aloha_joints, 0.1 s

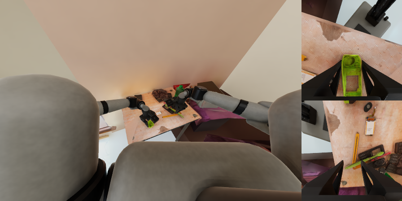R joints -34 55 -49 -119 -22 25 -76, 454 -133 96, -6 17 -98, 95 32 0, 46. L joints -40 40 -66 -93 -18 -13 -70, 381 52 16, -34 -26 -90, -64 77 1, 50. Torso joints 479. Base. Camera 62 58 599, 70 -1 -72, 0 -100 2
[-0.698, 0.696, -1.149, -1.622, -0.318, -0.224, -1.225, 0.56, -0.590, 0.956, -0.849, -2.071, -0.383, 0.443, -1.333, 0.51, 0.479, 0.000, 0.000, 0.000]

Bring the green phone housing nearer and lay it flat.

[-0.697, 0.692, -1.146, -1.619, -0.323, -0.230, -1.228, 0.48, -0.591, 0.956, -0.850, -2.071, -0.383, 0.443, -1.333, 0.52, 0.479, 0.000, 0.000, 0.000]
